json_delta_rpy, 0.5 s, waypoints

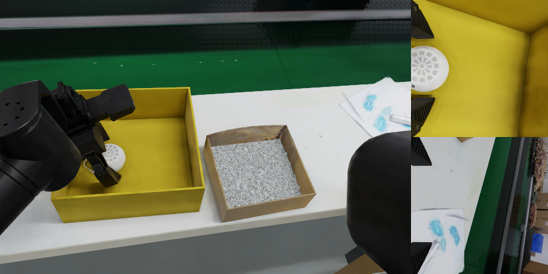R 379 -437 132, 76 33 -57, 40 -92 0, 108. L 454 237 22, 19 -24 -95, -97 -21 -14, 87. Camera 34 185 712, 54 -20 -82, -18 -98 12

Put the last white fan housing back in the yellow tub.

{"left": {"position": {"x": 7.4, "y": 13.8, "z": 79.7}, "rotation": {"roll": -3.7, "pitch": 0.3, "yaw": 4.6}, "grip": 0.82}}
